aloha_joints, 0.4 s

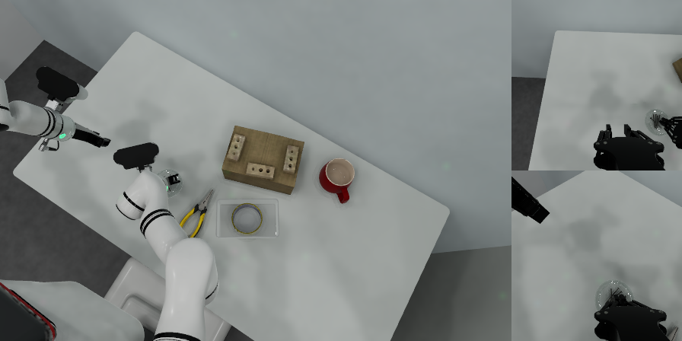R joints 81 125 -148 -43 59 48 34, 357 115 43, 26 25 -93, 70 -71 0, 4. L joints -32 -71 118 104 -59 -82 -48, 354 285 158, 25 0 -97, 0 -100 0, 29. Camera 258 -222 986, 25 13 -96, 49 -87 1
[-0.564, -1.239, 2.055, 1.821, -1.023, -1.434, -0.842, 0.47, 1.422, 2.186, -2.580, -0.758, 1.034, 0.830, 0.594, 0.07]

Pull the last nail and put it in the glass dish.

[-0.564, -1.239, 2.055, 1.821, -1.023, -1.434, -0.842, 0.47, 1.444, 2.185, -2.613, -0.745, 1.075, 0.810, 0.597, 0.00]
